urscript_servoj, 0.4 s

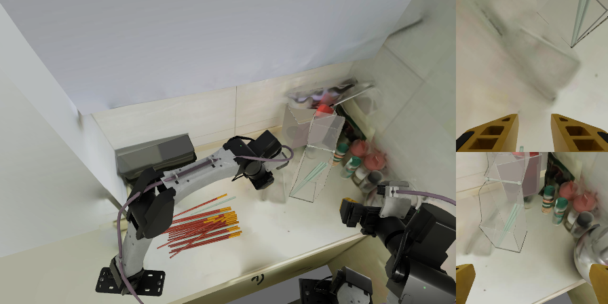R joints -24 29 58 -63 -20 -12, 175 -325 280, 84 0 -54, -1 -100 -1, 94. L joints -50 121 106 -50 2 8, 321 -84 123, 25 -35 -90, -85 -53 -3, 26. Camera -98 12 875, 56 3 -83, 6 -100 0
servoj([-0.4116, 0.5106, 1.0050, -1.1056, -0.3404, -0.2181]) # right
rq_move(0) # right
servoj([-0.8789, 2.1032, 1.8536, -0.8796, 0.0382, 0.1349]) # left
rq_move(186) # left

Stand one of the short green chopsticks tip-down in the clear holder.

servoj([-0.8280, 2.0500, 1.7727, -0.9964, 0.0348, 0.2480]) # left
rq_move(173) # left
